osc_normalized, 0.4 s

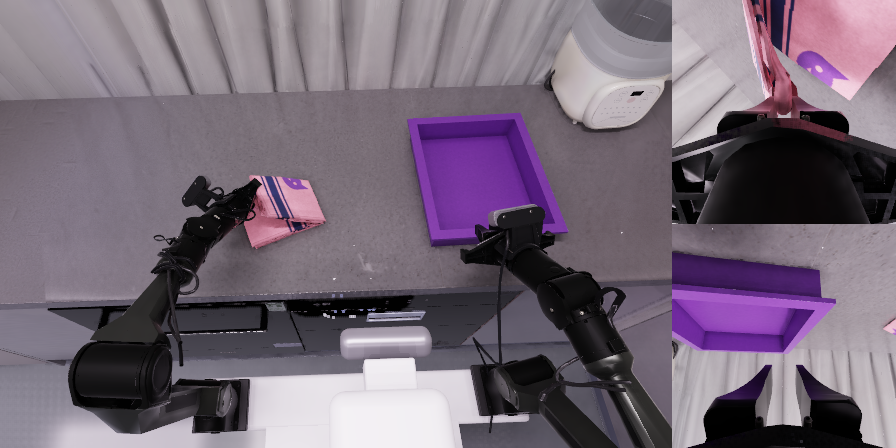R 251 -252 169, 80 13 -58, -16 99 -1, 21. L 401 226 102, 78 -23 -59, -30 68 -67, 12. Camera -86 43 817, 50 -1 -87, -5 -100 -2

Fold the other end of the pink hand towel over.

[0.000, 0.000, 0.000, 0.000, 0.000, 0.000, 0.53, -0.014, 0.056, -0.085, 0.010, 0.005, 0.009, 1.00]
